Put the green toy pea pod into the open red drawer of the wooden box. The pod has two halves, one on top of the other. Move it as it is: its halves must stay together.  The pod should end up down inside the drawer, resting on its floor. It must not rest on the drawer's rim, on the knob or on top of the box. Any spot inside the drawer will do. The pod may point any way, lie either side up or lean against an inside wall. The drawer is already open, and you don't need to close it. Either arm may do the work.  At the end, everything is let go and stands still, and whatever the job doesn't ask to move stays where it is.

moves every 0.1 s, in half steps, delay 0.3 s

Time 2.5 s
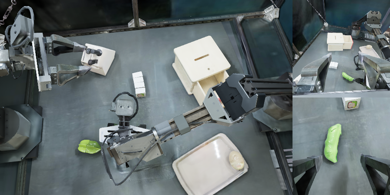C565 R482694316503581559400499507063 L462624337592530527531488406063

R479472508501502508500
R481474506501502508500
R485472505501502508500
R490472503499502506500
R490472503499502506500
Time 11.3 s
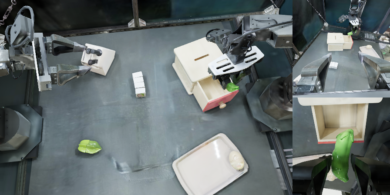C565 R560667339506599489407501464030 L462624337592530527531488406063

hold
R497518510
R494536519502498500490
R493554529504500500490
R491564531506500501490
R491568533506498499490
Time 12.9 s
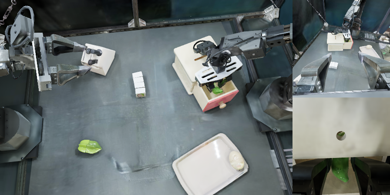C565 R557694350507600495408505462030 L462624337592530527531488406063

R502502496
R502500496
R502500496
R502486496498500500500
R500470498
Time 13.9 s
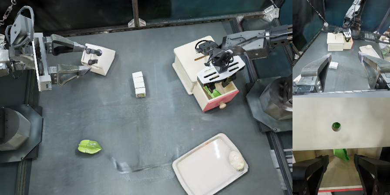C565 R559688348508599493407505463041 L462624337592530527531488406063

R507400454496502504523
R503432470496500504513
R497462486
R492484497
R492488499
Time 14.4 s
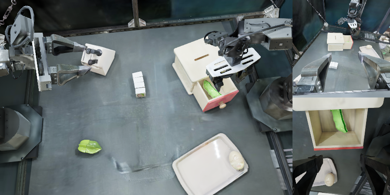C565 R561670340508599489407503464061 L462624337592530527531488406063

R492488501
R494492499
R496496500
hold
hold
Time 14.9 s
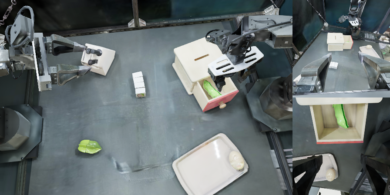C565 R560667339506599488407502464062 L462624337592530527531488406063

hold
hold
hold
hold
hold
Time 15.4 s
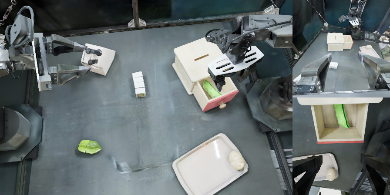C565 R560667339506599488407501464062 L462624337592530527531488406063

hold
hold
hold
hold
hold
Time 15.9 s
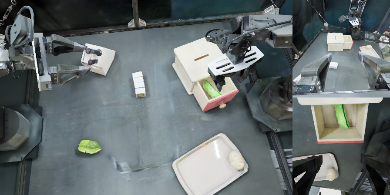C565 R560667339506599488407501464062 L462624337592530527531488406063

hold
hold
hold
hold
hold
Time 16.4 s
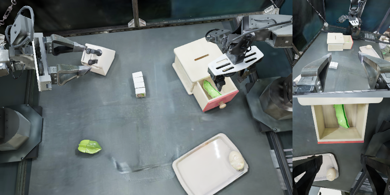C565 R560667339506599488407501464062 L462624337592530527531488406063

done
